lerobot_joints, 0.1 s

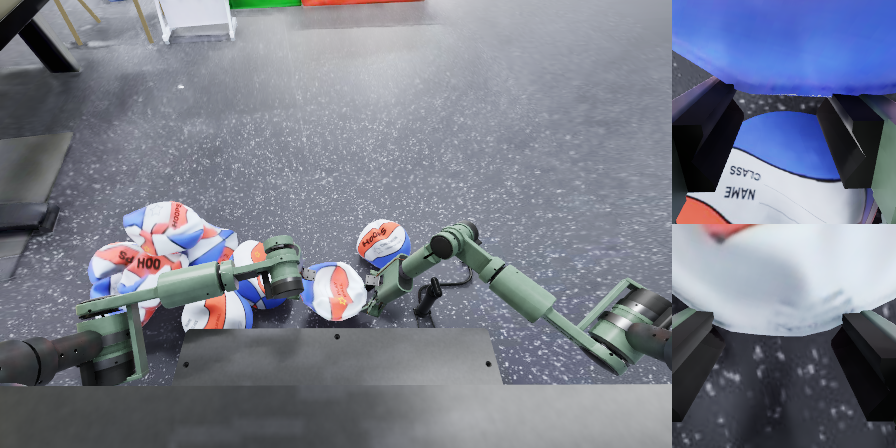R joints 122 -85 -119 -67 46 71 -47, 467 -83 67, 4 41 -91, 99 -14 -2, 54. L joints 55 99 -31 -74 -15 85 21, 506 108 98, 24 0 -97, -96 11 -24, 36. Torso joints 60. Base. Camera 107 2 927, 59 0 -81, 0 -100 0
{"right_j1.pos": 122.2, "right_j2.pos": -84.7, "right_j3.pos": -119.2, "right_j4.pos": -67.1, "right_j5.pos": 46.3, "right_j6.pos": 70.6, "right_j7.pos": -46.9, "right_grip.pos": 72, "left_j1.pos": 54.9, "left_j2.pos": 98.6, "left_j3.pos": -30.9, "left_j4.pos": -74.0, "left_j5.pos": -15.1, "left_j6.pos": 85.1, "left_j7.pos": 20.9, "left_grip.pos": 48, "t1.pos": 60.4, "forward.pos": 0.0, "left.pos": 0.0, "turn_left.pos": 0.0}

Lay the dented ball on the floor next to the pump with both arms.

{"right_j1.pos": 121.5, "right_j2.pos": -84.5, "right_j3.pos": -119.7, "right_j4.pos": -65.3, "right_j5.pos": 47.2, "right_j6.pos": 68.6, "right_j7.pos": -49.3, "right_grip.pos": 72, "left_j1.pos": 55.9, "left_j2.pos": 99.5, "left_j3.pos": -30.1, "left_j4.pos": -72.0, "left_j5.pos": -14.1, "left_j6.pos": 83.3, "left_j7.pos": 19.8, "left_grip.pos": 49, "t1.pos": 60.4, "forward.pos": 0.0, "left.pos": 0.0, "turn_left.pos": 0.0}
